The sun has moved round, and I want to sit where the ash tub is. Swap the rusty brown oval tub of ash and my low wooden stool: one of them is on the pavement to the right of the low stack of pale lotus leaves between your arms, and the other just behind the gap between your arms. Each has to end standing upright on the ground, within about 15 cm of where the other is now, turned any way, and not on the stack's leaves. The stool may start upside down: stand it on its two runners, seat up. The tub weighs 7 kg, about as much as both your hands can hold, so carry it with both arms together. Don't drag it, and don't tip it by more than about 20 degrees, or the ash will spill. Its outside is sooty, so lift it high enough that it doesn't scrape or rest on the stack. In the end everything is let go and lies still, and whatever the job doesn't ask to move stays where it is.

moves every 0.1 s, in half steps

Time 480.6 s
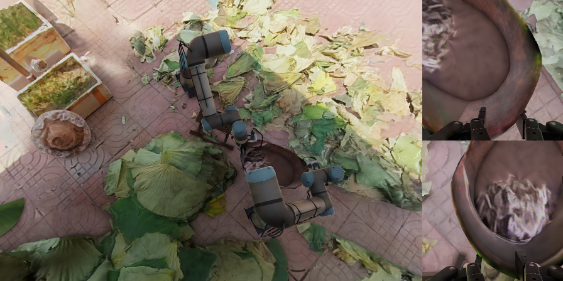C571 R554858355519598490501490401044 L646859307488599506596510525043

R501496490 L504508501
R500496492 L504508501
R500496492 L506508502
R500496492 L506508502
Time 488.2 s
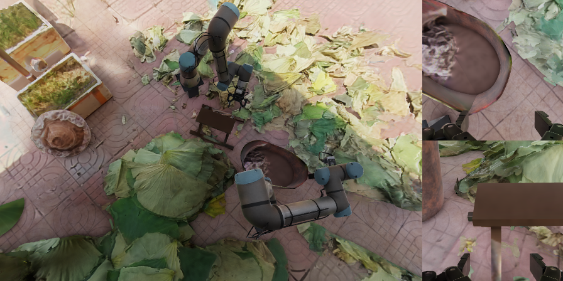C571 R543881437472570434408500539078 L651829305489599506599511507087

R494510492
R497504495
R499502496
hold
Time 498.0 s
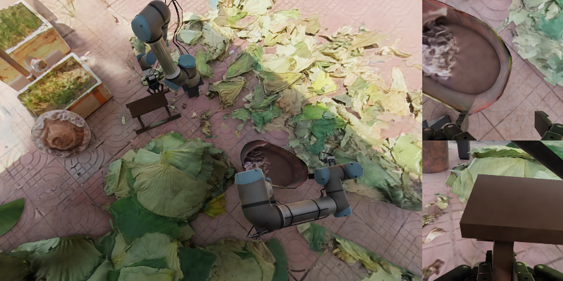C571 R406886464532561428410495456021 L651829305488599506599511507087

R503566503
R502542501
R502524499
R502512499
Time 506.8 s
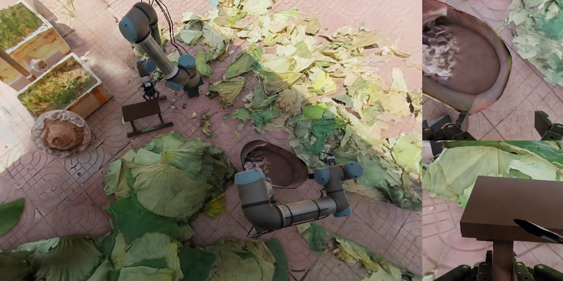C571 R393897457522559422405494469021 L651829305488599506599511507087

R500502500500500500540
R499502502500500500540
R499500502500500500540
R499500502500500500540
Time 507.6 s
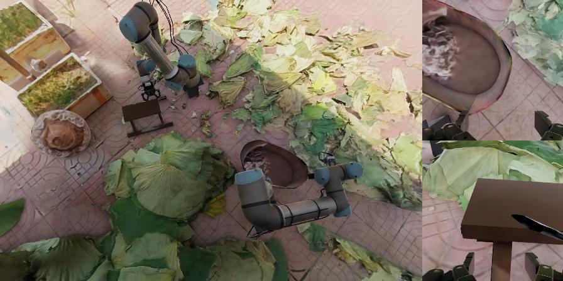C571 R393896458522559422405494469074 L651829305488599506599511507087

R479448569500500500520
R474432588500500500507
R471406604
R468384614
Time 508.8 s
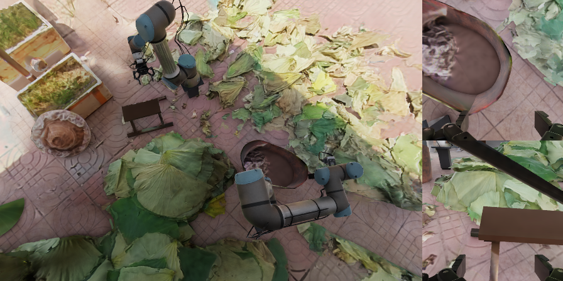C571 R386864482522558422405494469088 L651829305488599506599511507087

R498486506
R499492504
R499496502
hold
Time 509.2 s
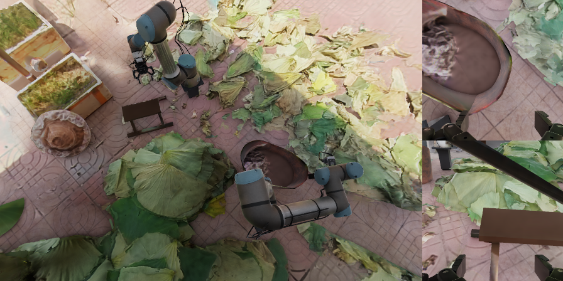C571 R386863483522558422405494469088 L651829305488599506599511507087

hold
hold
hold
hold
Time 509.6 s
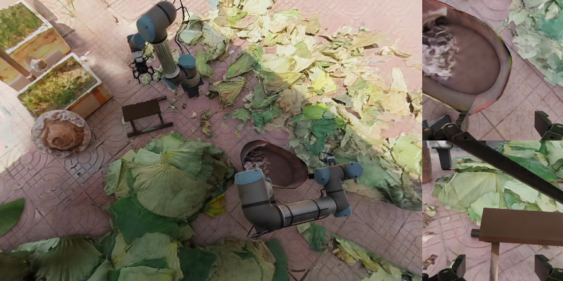C571 R386863483522559422405494469088 L651829305488599506599511507087

hold
hold
hold
hold
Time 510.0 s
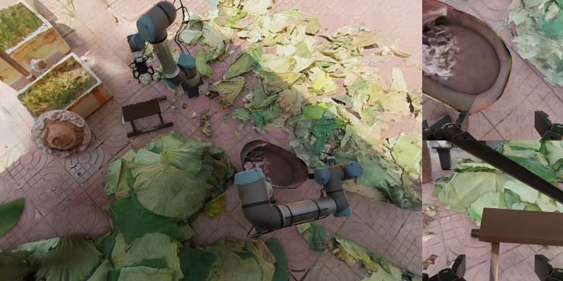C571 R386863483522559422405494469088 L651829305488599506599511507087

hold
hold
hold
hold
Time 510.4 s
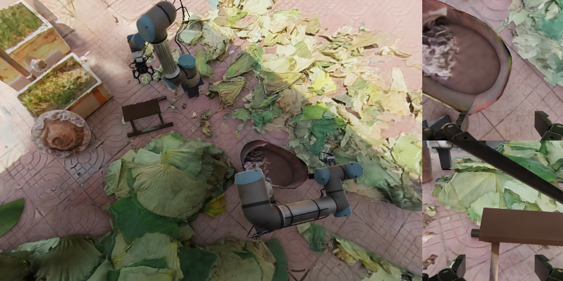C571 R385863483522559422405494469088 L651829305488599506599511507087

done
